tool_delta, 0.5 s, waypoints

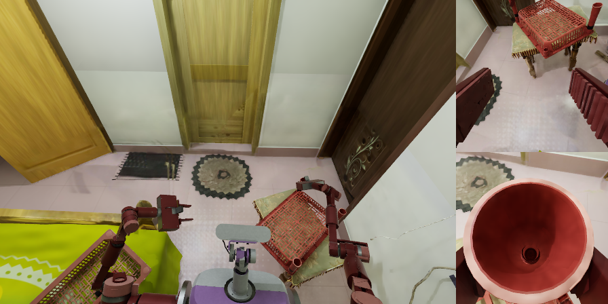R 548 1268 909, -11 74 67, 99 -1 17, 38. L -188 999 526, 75 58 30, 22 21 -95, 62. Camera 1427, 1 72 69, 100 -1 0

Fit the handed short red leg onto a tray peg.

R498500503500500500462 L500500500500500500501
